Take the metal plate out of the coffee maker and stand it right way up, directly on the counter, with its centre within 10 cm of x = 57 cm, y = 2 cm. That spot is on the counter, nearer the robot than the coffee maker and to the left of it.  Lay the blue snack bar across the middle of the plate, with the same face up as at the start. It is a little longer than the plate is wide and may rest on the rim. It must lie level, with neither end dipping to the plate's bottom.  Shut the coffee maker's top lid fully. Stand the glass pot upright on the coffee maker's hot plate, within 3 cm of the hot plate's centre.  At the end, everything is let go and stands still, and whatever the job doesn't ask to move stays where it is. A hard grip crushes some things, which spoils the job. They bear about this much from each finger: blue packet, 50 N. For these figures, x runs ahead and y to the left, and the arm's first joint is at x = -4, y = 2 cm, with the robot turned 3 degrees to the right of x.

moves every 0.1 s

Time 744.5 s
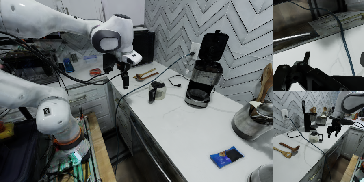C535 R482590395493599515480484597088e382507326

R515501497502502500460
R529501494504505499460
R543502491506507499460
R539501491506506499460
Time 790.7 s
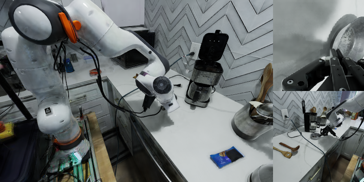C535 R546624393525577559530436571005e437505349

R498499499
R498499500
R498499500
R498499501
R498499501
R498499500
R498499500
R498499500
R498499500500500500516
R498499500500500500516
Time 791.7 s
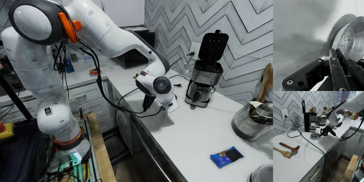C535 R546624393525577559530436571011e437505349

R498499500500500500514
R498499500500500500505
R498499500
R498499500
R498499500
R498499500
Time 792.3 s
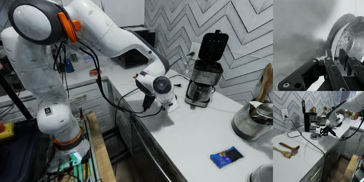C535 R546623393525576559530436570020e437505349

R498500500
R498500500
hold
R496488492
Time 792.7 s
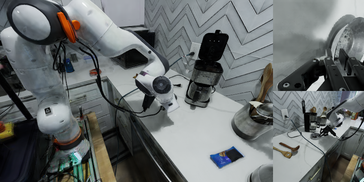C535 R546623393525576560530435570020e436504348

R493476484
R493455477
R494439473499499501500
R501446466496497500500
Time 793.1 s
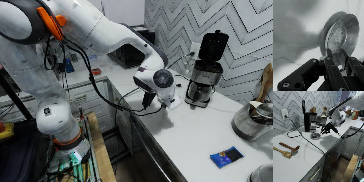C535 R546612388525577559527436572020e430502344

R507461460493495499500
R513478456490493499500
R514492467492495500500
R520499467490495500500
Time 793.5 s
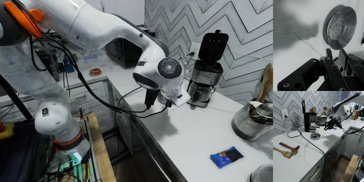C535 R547603377524580555520440578020e424501339

R524503465489493499500
R529505458487491499500
R527506465489493499500
R530507462488492499500
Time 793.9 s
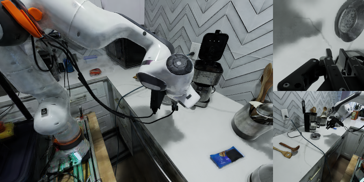C535 R551602367523584549514447584020e426502339

R531508460487491499500
R533507455486489498500
R529507463489492499500
R530507461488491499500
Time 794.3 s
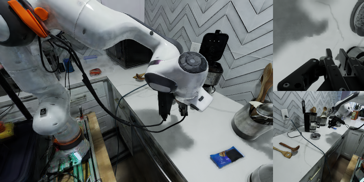C535 R556602356522588543505455589020e431503340

R530507459487490498500
R533507455485489498500
R528507463488492499500
R529507461488491499500
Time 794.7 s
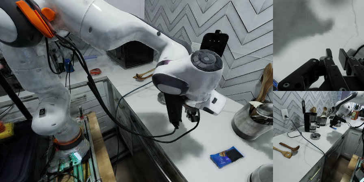C535 R561603346522591536497464593020e436504341

R530507459487490499500
R533506453485489498500
R528506462487492499500
R529507461487491499500
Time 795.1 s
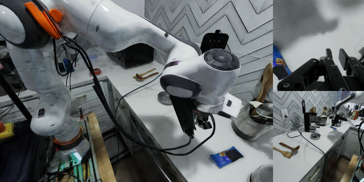C535 R567603335523593529488474596020e441506341

R530507459487490499500
R532506454485489498500
R528506461487491499500
R529509461487492499500
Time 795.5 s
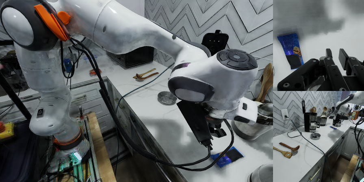C535 R572603325524595521480484596020e446508341

R531511460487491499500
R533512457486490499500
R530511462488492499500
R529516469490494500500
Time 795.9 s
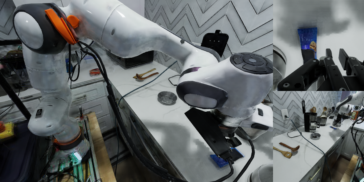C535 R577604315524596515473492596020e451510341

R527520476492496500500
R526522480493496500500
R525521483494497500500
R525519486495498499500
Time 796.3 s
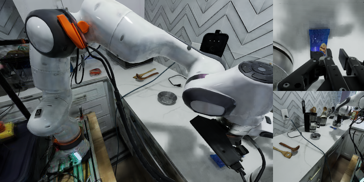C535 R580608310523597512470495595020e456513341

R524516489496498499500
R523514491496498498500
R523513492497498498500
R522513492497498498500
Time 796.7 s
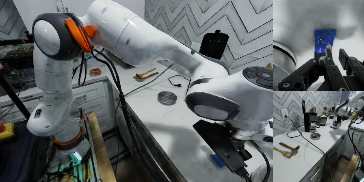C535 R582611308523597511469497595020e459515341

R522513492497498498500
R521511493497499498500
R519510495497499498500
R518508497498499498500
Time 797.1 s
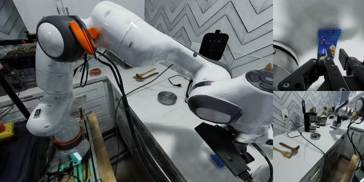C535 R583612306522597510469497595020e461516341

R517507498498499498500
R517506498498499498500
R516506498498499498500
R514507498
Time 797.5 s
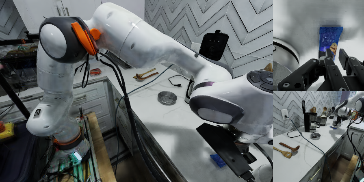C535 R585613306524597510469498595020e462517341

R510506499
R506504499
R502500499
R500498500
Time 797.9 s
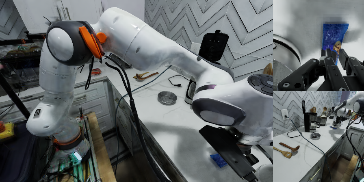C535 R588615306524597509468500595020e464519341

R498497500
R497497501
R497498502
R497498502
R497498502
R497498502
R497498502
R497498502
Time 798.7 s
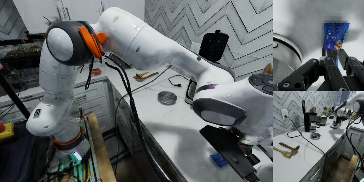C535 R588614306524597508468500595020e464519341

R497499502
R496500502
R496501501
R496501501
